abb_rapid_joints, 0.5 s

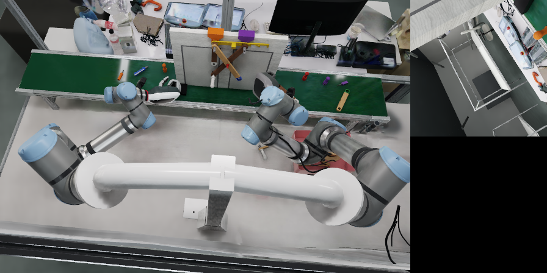R joints 48 -27 119 84 -86 -157, 600 -243 416, 31 -41 -86, 67 73 -11, 39, tips -35 102 203, -33 157 203, -24 122 123, -46 121 109, -64 115 91. L joints -59 -117 -114 33 126 210, 673 256 314, 87 1 -50, -16 -94 -31, 46, tips 39 100 199, 35 160 200, 26 121 119, 47 120 105, 66 113 87. Camera -203 24 1623, 40 3 -92, 8 -100 0
T_ROB_R: MoveAbsJ [47.6,-27.3,118.7,84.2,-85.6,-156.8], vmax, fine, tool0;
T_ROB_R: g_MoveTo 38.5;
T_ROB_R: Set_thumb [-34.8,102.3,202.6];
T_ROB_R: Set_index [-33.1,156.6,203.3];
T_ROB_R: Set_middle [-24.3,121.6,123.2];
T_ROB_R: Set_ring [-45.5,121.0,108.8];
T_ROB_R: Set_little [-63.9,115.1,90.6];
T_ROB_L: MoveAbsJ [-58.8,-117.4,-114.2,33.1,126.0,209.7], vmax, fine, tool0;
T_ROB_L: g_MoveTo 45.7;
T_ROB_L: Set_thumb [39.0,100.2,199.1];
T_ROB_L: Set_index [35.2,159.9,200.5];
T_ROB_L: Set_middle [26.1,121.0,119.4];
T_ROB_L: Set_ring [47.4,119.9,105.2];
T_ROB_L: Set_little [65.7,113.3,87.2];

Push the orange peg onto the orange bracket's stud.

T_ROB_R: MoveAbsJ [60.9,-31.1,104.8,77.3,-84.6,-116.3], vmax, fine, tool0;
T_ROB_R: g_MoveTo 46.0;
T_ROB_R: Set_thumb [-34.9,103.1,202.2];
T_ROB_R: Set_index [-33.1,156.2,203.2];
T_ROB_R: Set_middle [-24.3,121.6,123.1];
T_ROB_R: Set_little [-64.0,115.0,90.7];
T_ROB_L: MoveAbsJ [-73.1,-119.5,-90.8,-10.8,144.9,162.8], vmax, fine, tool0;
T_ROB_L: g_MoveTo 54.3;
T_ROB_L: Set_thumb [39.0,100.7,198.9];
T_ROB_L: Set_index [35.3,159.4,200.3];
